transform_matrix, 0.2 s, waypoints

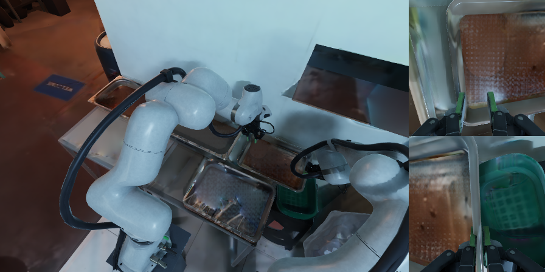R 636 -258 31, 19 38 -90, -3 -92 -39, 12. L 641 64 123, 2 -17 -98, -4 -98 17, 35. Camera -90 -27 1066, 53 28 -80, 46 -89 0
right matrix: 0.981 -0.029 0.192 0.636 -0.102 -0.918 0.382 -0.258 0.165 -0.395 -0.904 0.031; gripper: 0.012
left matrix: 0.999 -0.035 0.017 0.641 -0.032 -0.984 -0.175 0.064 0.023 0.174 -0.984 0.123; gripper: 0.035

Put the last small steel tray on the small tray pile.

right matrix: 0.983 -0.035 0.178 0.634 -0.101 -0.920 0.377 -0.283 0.151 -0.389 -0.909 0.029; gripper: 0.000
left matrix: 0.999 -0.037 0.020 0.643 -0.033 -0.984 -0.175 0.057 0.027 0.175 -0.984 0.087
